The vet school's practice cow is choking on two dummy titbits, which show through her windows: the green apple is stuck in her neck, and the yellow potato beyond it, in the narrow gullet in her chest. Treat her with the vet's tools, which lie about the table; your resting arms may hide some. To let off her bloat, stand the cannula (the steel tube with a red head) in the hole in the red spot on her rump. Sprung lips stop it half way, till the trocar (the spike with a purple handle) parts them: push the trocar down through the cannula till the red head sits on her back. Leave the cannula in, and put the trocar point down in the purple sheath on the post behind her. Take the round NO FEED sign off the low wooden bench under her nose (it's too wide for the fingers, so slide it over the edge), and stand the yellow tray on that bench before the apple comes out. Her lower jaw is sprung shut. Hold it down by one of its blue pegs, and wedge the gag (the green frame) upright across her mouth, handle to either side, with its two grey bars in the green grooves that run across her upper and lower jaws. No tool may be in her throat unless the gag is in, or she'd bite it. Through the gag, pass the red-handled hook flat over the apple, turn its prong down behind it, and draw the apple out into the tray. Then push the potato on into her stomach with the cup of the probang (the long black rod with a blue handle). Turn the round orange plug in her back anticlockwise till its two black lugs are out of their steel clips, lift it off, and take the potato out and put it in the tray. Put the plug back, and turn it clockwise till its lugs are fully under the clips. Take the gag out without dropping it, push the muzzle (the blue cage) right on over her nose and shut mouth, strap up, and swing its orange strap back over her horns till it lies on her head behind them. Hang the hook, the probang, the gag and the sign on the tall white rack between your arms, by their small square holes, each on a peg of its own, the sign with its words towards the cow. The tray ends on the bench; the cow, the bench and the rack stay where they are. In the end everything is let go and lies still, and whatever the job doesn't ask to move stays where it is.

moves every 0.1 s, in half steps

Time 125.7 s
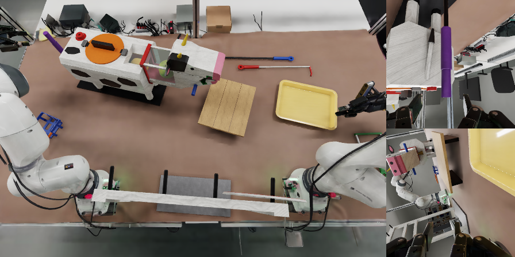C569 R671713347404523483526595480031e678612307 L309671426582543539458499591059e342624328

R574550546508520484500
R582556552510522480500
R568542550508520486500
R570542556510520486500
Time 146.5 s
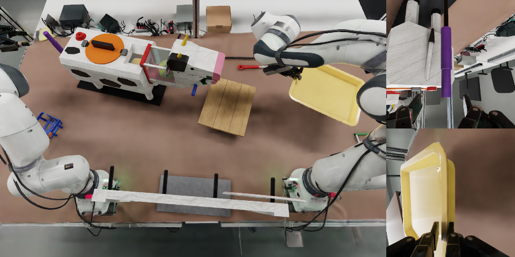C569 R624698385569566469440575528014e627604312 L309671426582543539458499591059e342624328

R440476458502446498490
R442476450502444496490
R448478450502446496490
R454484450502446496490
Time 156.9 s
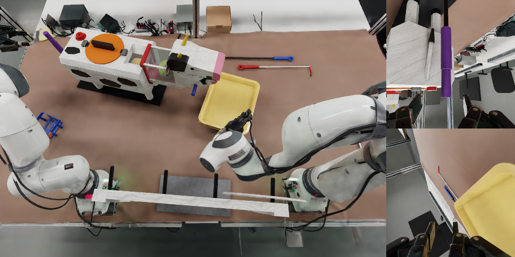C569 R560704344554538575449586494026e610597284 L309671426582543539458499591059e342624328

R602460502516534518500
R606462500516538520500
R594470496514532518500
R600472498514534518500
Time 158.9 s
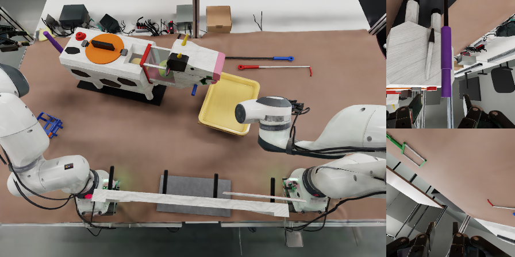C569 R616693350584542534447551568026e628592261 L309671426582543539458499591059e342624328

R576514476510532524500
R582516474510536526500
R586520472512540526500
R570518472510534524500
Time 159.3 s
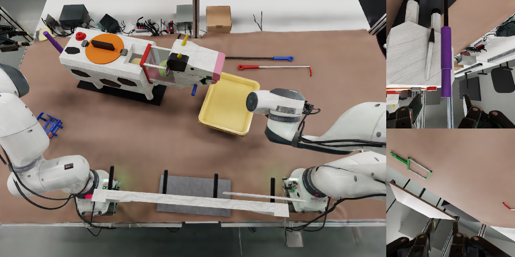C569 R629695349585548520457542580026e630593258 L309671426582543539458499591059e342624328

R576520472512536526500
R580522468512540528500
R566520470510534524500
R572520468512538526500
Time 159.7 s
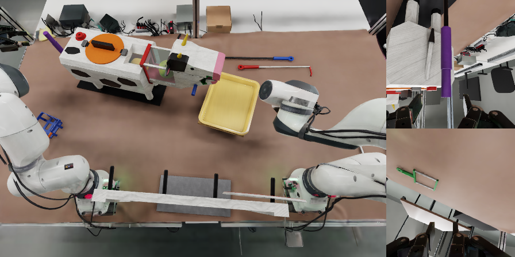C569 R640696347584553508469535588026e632593256 L309671426582543539458499591059e342624328

R576522464514542528500
R558520468512534524500
R564522466512536526508
R568524462514540526508
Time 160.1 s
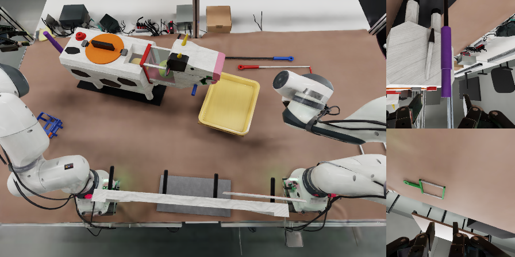C569 R650698345581559497482529594029e633593254 L309671426582543539458499591059e342624328

R552520466512532524508
R560522462514538526507
R564524460516542528506
R548520464514534524506
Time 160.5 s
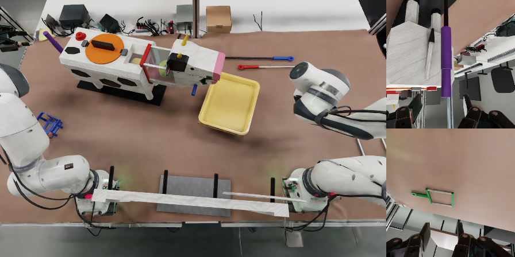C569 R659700343575564487496524597039e634593253 L309671426582543539458499591059e342624328

R554520462516536524506
R558522460518540526506
R542518466516534522506
R544518464516534524500
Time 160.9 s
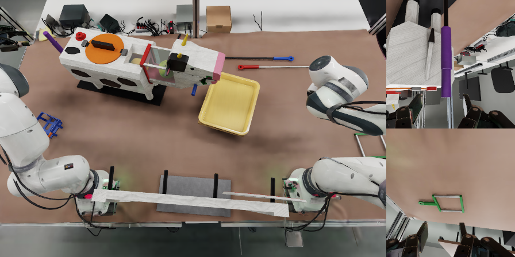C569 R670703339567571477513520597045e634594252 L309671426582543539458499591059e342624328

R540518466518534522500
R538518466518534522500
R524514472516524520500
R516514474514522518505
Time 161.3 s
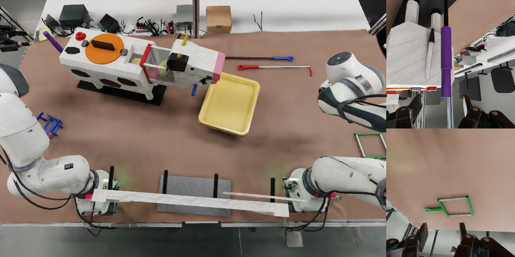C569 R678704336559575471525516595045e635594251 L309671426582543539458499591059e342624328

R510512476514518516505
R508512476514518516505
R508510478514518516500
R504510480514516514500
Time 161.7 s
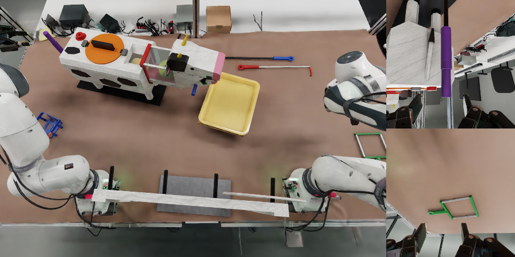C569 R682705334555578469532515594051e635594251 L309671426582543539458499591059e342624328

R502508482514514514500
R500508482514514514500e500510462
R500508482514514514500e500510462
R498506486512512512500
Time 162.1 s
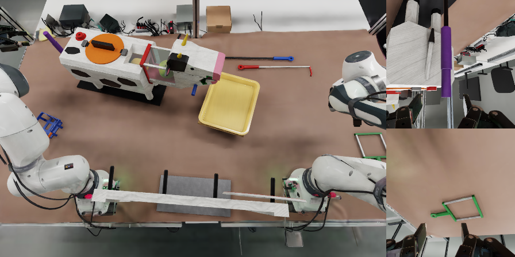C569 R685706332551579467537515592051e636594251 L309671426582543539458499591059e342624328

R492504490512508510500
R486502494512504508500
R484502496510504508500
R484502496510502508500
R484502496510502508500
R484502496510502508500
R484502496510502508500
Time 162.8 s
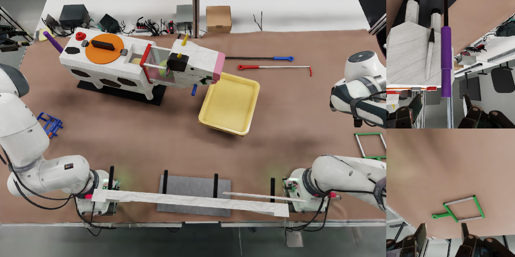C569 R685706332550580467538514591051e636594250 L309671426582543539458499591059e342624328

R484502496510502508500
R486500494508502508500
R490500492506502506500
R496500492
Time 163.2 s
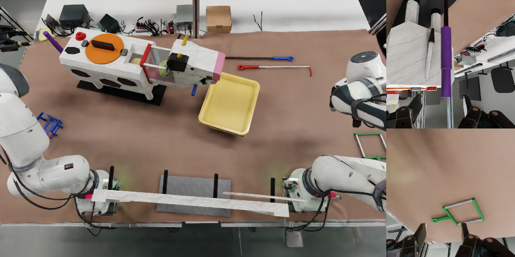C569 R683706332548582469539512592051e636595248 L309671426582543539458499591059e342624328

R498500496
hold
hold
hold
hold
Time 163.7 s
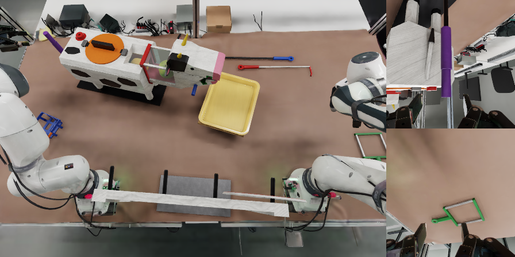C569 R683706331547583470539511591051e635595246 L309671426582543539458499591059e342624328

R526506486504514508500
R552510474510526512500
R554510474510526512500
R564512468512530512500
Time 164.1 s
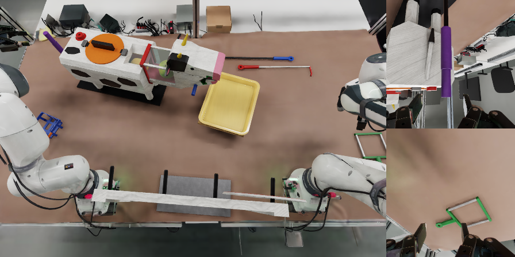C569 R688708329541586469547510588051e635595246 L309671426582543539458499591059e342624328

R568512466512534512500
R556508474510528510500
R562508470512532510500
R568508470514534510500
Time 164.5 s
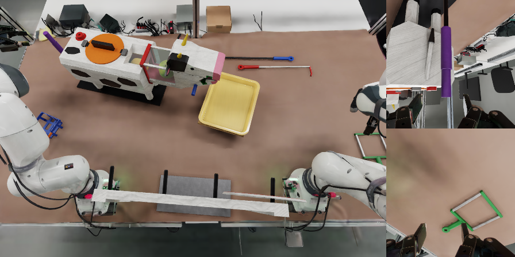C569 R698710323529591469561507579051e635595245 L309671426582543539458499591059e342624328

R560508476512530510500
R568510470512532510500
R572514466512534510500
R566514470510530508500
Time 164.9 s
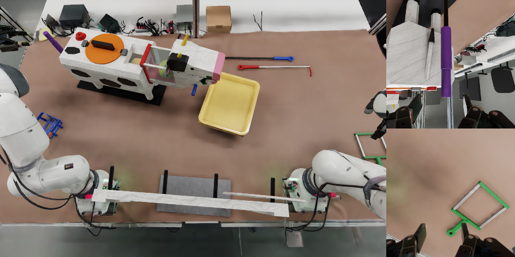C569 R707711317520595474573503568051e635596244 L309671426582543539458499591059e342624328

R572520466510532508500
R576524464510536510500
R570524468506532508500
R576530462506534508500
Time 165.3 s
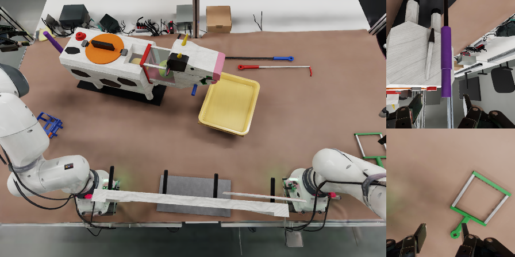C569 R715714312512598481584500555051e635596244 L309671426582543539458499591059e342624328

R580536460508536508500
R572536464504530506500
R576540458504532506500
R578546454506536506500
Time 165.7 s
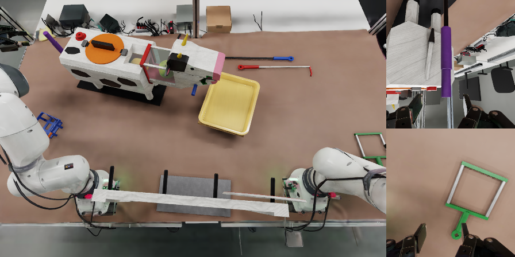C569 R723718307506599489592499539051e638595248 L309671426582543539458499591059e342624328

R568540460504532504500
R572546452504534504500
R574552450504536504500
R566546456502530504500
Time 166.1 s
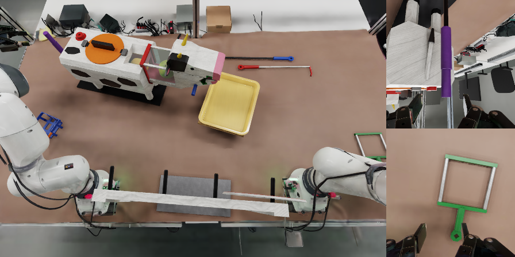C569 R731723301502600497598499522051e643594252 L309671426582543539458499591059e342624328

R568556454500528502500
R562560458500526502500
R558562462498522502500
R552560464496518502500
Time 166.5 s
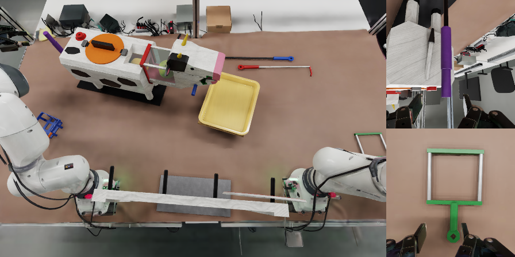C569 R737730296501600505600499507051e648593259 L309671426582543539458499591059e342624328

R542544474492512502500
R534540484488506502500
R526536492488500500500
R522536496488498500500
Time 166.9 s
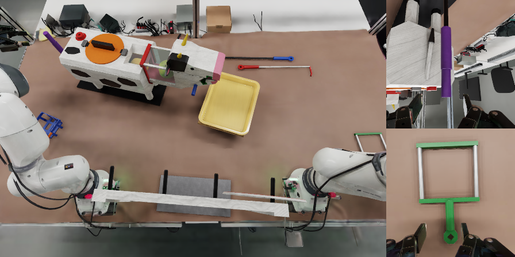C569 R740735294501600505600499503051e653593266 L309671426582543539458499591059e342624328

R520534494488498500500
R518534494488498502500
R518532492488498500500
R518532492488498500500
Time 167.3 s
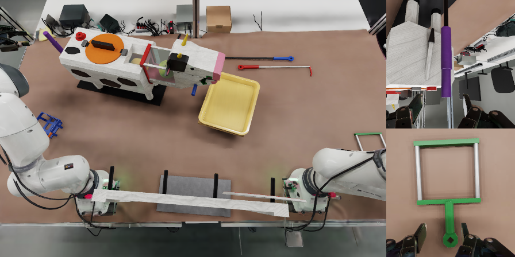C569 R740738294500600505600500502051e655593271 L309671426582543539458499591059e342624328

R518530492488498500500
R516524494488496500500
R516518496490496500500
R516512498490496500500
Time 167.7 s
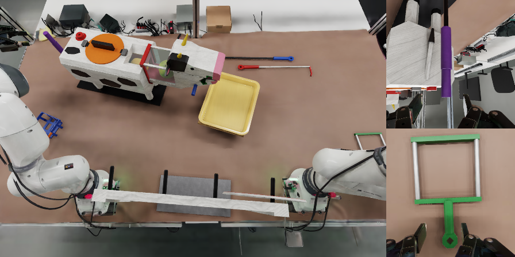C569 R740740294501600504600499502051e657594274 L309671426582543539458499591059e342624328

R516510498490496500500
R516510498490496500500
R516510498490496500500
R516510498490496500500
R516510498490496500500
R516510498490496500500
R514510498490498502500
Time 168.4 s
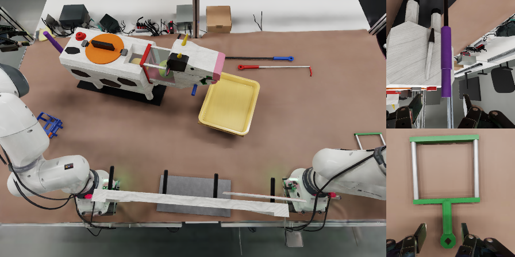C569 R741740294501600503600499503051e657594276 L309671426582543539458499591059e342624328

R510510496492498502500
R504508494494500502500
R500504494
R498502496
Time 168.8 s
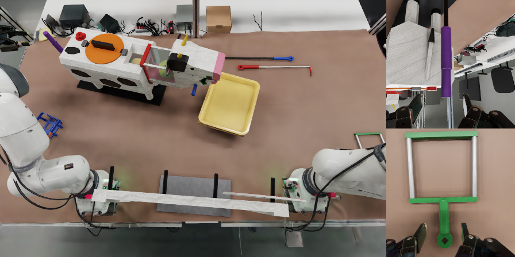C569 R743741294501600500600499504051e658595279 L309671426582543539458499591059e342624328

R496500498
R496500498
R496500498
R496500498
R496500498
R496500498
R496500498
R496500498
R496500498
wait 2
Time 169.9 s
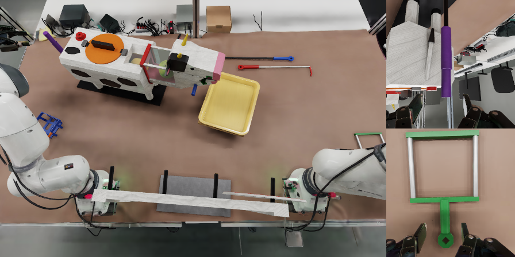C569 R742741294500600500600500504051e659595279 L309671426582543539458499591059e342624328

hold
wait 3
R498518498
R498538498
R498558494
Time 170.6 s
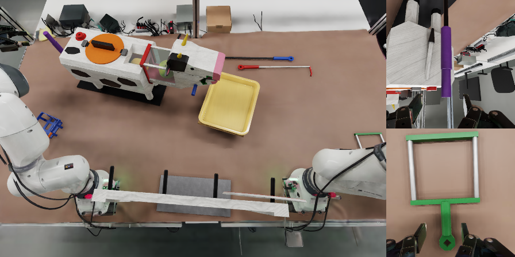C569 R742743295499600503600501502051e659595281 L309671426582543539458499591059e342624328

R500570490496496498500
R502562482492496498500
R504556478492496498494
R508546482494498498494
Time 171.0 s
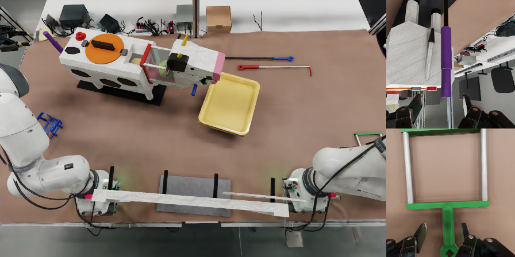C569 R740751294499600501600501502048e664598291 L309671426582543539458499591059e342624328

R512536486496498496494
R512530488
R510522488
R508522490498496496494
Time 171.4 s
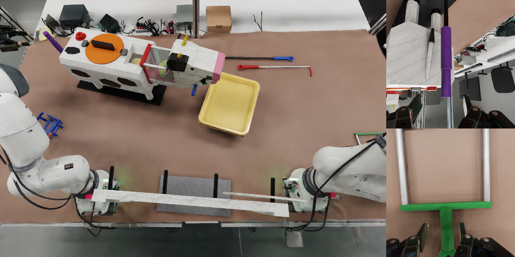C569 R741755294499600500600501502044e667601295 L309671426582543539458499591059e342624328

R508522490500496498494
R508524490500496498494
R508524488
R508518488
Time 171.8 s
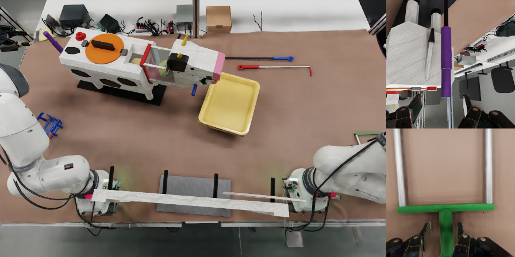C569 R741758294498600501600502502038e669602296 L309671426582543539458499591059e342624328

R508514488
R508508490
R508506490
R506504490
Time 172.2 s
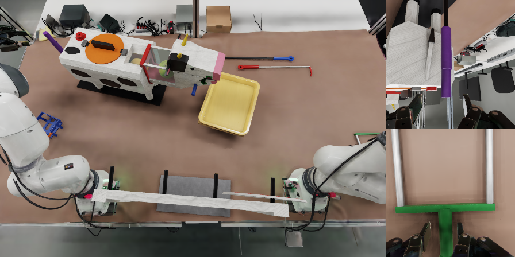C569 R741758294498600501600502503038e669603297 L309671426582543539458499591059e342624328

R506506490
R506506490
R506506490
R506506490
R506506490
R504504490
R502504494
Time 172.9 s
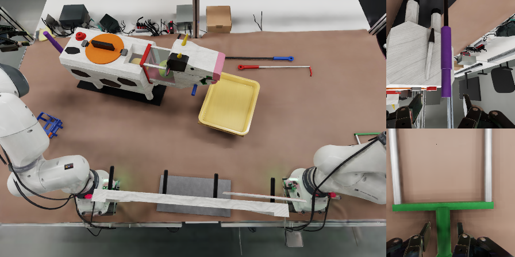C569 R742759293499600501600500503038e670603297 L309671426582543539458499591059e342624328

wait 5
R500500496
R500500494500502500500
R498500494
R498500496
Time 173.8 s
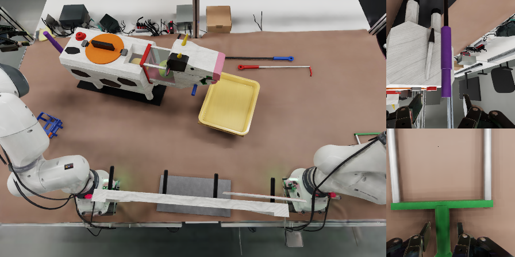C569 R742759292500600500600500503038e670603297 L309671426582543539458499591059e342624328

hold
hold
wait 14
R500500500500500498462 L528492490504508506500
R500500500500500498462 L556484482508516512500
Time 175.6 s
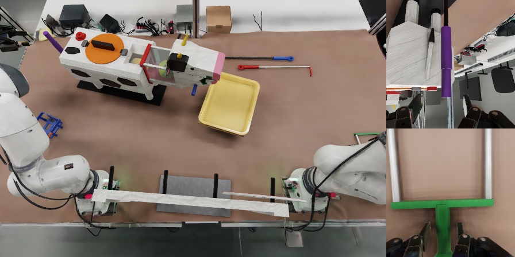C569 R742759292500600500600500503038e670603297 L309671426582543538458499591059e342624328

R500500502500500500462 L556484482508516514500
R498480504500500500476 L574476474510518516500
R500458504500500500480 L580476468512520516500
R498438504500498500480 L590478462516520518500
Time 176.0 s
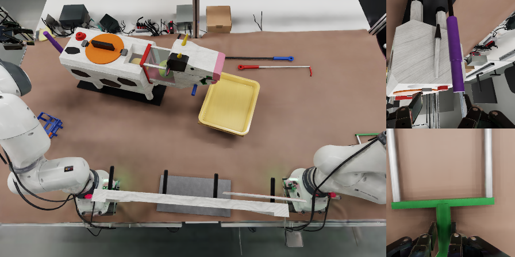C569 R743758290501600498600499502020e670603296 L319668424582548530471492595059e348619326

R494442512502498502480 L568484470512514514500
R484436522506498502490 L572486466514514512500
R478436524506500504490 L576488462514516514500
R474432524504502504490 L586492456516518516500
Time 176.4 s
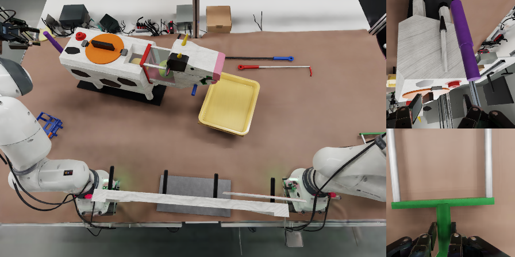C569 R744752290501600497600499501020e666600293 L328665422581553525479485597059e355614323

R474442524506500504490 L572492464514514512500
R470446528506504504490 L578492460514514510500
R468448530506506506490 L580496454514516510500
R466448530502508506490 L588498450516518512500
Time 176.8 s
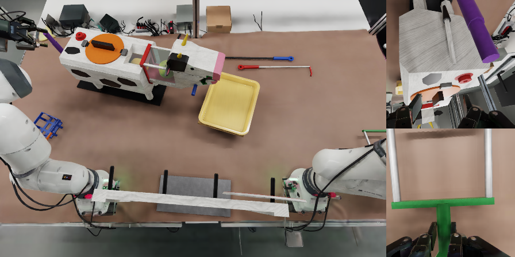C569 R741745292500600496600500497020e660596285 L341664418579558520491478597059e362606316

R472456528504506506490 L574498458512514508500e520448418
R468458532502508506490 L578496456514514508500
R464462532502512506490 L582498452514516508500
R460462534498516506490 L594500450516520510500
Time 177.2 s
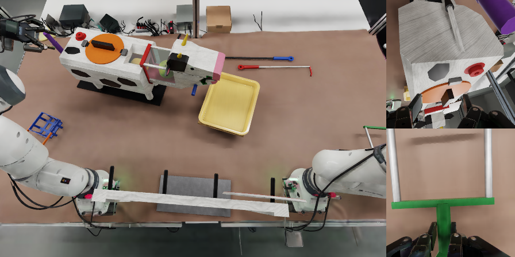C569 R739742295497600495600502491020e658594279 L349664414577562517499474597059e365601308

R466468530500512506490 L582498458514516506500
R462470538498516506490 L586498458514518506500
R456472542496520508490 L588502454514520508500
R450472546492524508490 L594504452514522512500
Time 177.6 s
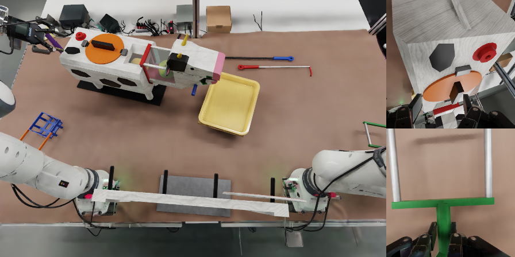C569 R733740300492600494597506478020e656594276 L362664409574566513511469594059e366596297

R460474538494518506490 L580502458512518508500
R460472536494518506490 L584500458514518508500
R460470534492520506490 L584500454514518508500
R454466538490524506490 L594502452514520512500
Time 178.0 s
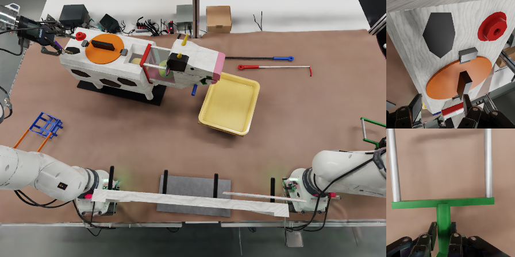C569 R726739306487599492594509466020e655593275 L373664406571570510522465591059e364594288

R464468532492518504490 L578500458512516508500
R464466532490520502490 L582498458512516508500
R462464530490522502490 L582500456512518510500
R456462532488526504490 L592500452512520512500
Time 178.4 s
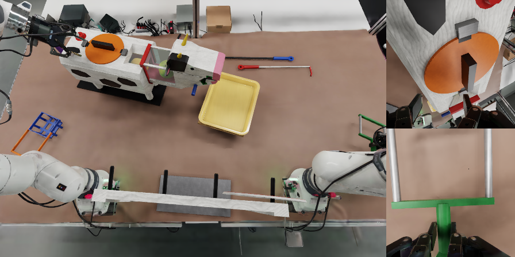C569 R720738311483598489588510454020e653593274 L384663402568573507533461586059e363593281

R466464526490518502490 L576500460510514510500
R466462526488518502490 L580498458510514510500
R462462528488522502490 L580498456512516512500
R456460532486526502490 L588498452514520514500
